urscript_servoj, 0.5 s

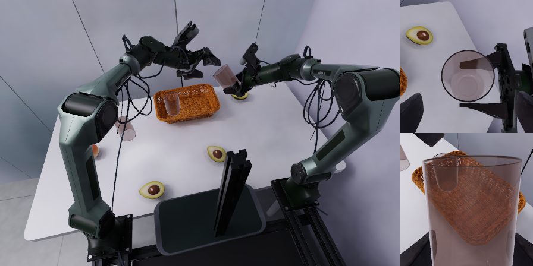R joints -1 88 -54 66 42 -98, 380 -179 229, 53 60 -60, 77 -64 3, 64. L joints -29 116 -107 -54 52 14, 396 -91 305, 15 -85 -50, -45 -51 73, 90. Camera -202 70 727, 60 -13 -79, -22 -98 0
servoj([-0.0179, 1.5389, -0.9436, 1.1582, 0.7323, -1.7139]) # right
rq_move(90) # right
servoj([-0.5017, 2.0165, -1.8601, -0.9406, 0.9052, 0.2512]) # left
rq_move(25) # left

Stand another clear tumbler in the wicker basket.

servoj([-0.0179, 1.5389, -0.9436, 1.1582, 0.7303, -1.7139]) # right
rq_move(106) # right
servoj([-0.5928, 2.1689, -2.0040, -0.8972, 0.8203, 0.1911]) # left
rq_move(23) # left
